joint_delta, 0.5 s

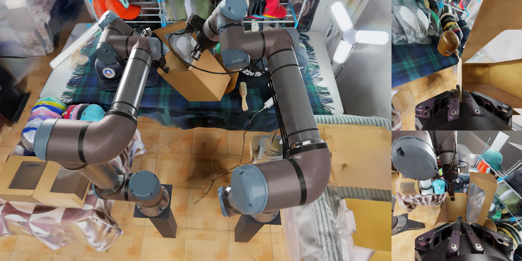R joints 102 -103 87 -101 -71 126, 425 68 523, 34 40 -85, 91 -36 20, 0. L joints 88 -94 95 -93 -128 -158, 469 200 389, -1 -61 -79, -41 -72 56, 3. Camera -346 7 1198, 53 5 -85, 5 -100 -2

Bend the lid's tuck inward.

R456501400547593354530 L500500500500500500497
